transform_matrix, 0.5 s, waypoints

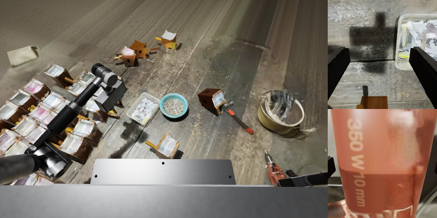R 210 -635 60, 0 0 -100, 16 -99 0, 82. L 568 249 226, -1 0 -100, 87 -50 0, 48. Base. Camera 149 -3 967, 49 0 -87, 0 -100 0
right matrix: 0.987 0.163 -0.005 0.210 0.163 -0.987 0.000 -0.635 -0.005 -0.001 -1.000 0.060; gripper: 0.082
left matrix: 0.500 0.866 -0.005 0.568 0.866 -0.500 0.000 0.249 -0.002 -0.004 -1.000 0.226; gripper: 0.048
base: 0.000 0.000 0.000

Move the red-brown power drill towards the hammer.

right matrix: 0.987 0.163 -0.006 0.209 0.163 -0.987 0.001 -0.634 -0.006 -0.002 -1.000 0.039
left matrix: 0.501 0.865 -0.006 0.568 0.865 -0.501 0.001 0.249 -0.002 -0.006 -1.000 0.226
